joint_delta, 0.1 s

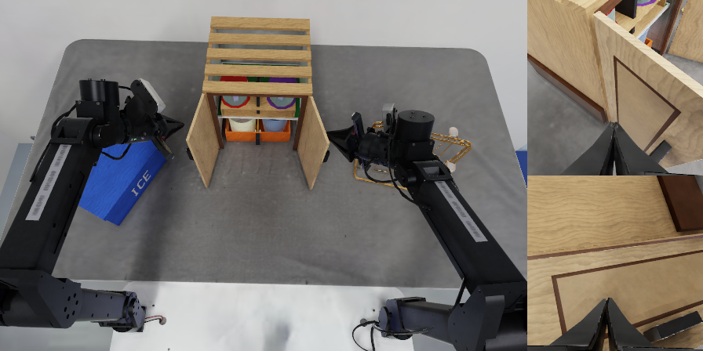R joints 6 82 58 -9 -43 65, 385 -144 209, 52 74 -43, -25 -35 -90, 0. L joints 0 88 80 -42 35 39, 393 193 225, 49 -58 -66, -79 -62 -4, 0. Camera 1 1 855, 40 0 -92, 2 -100 1

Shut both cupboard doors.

L494499481507534505500
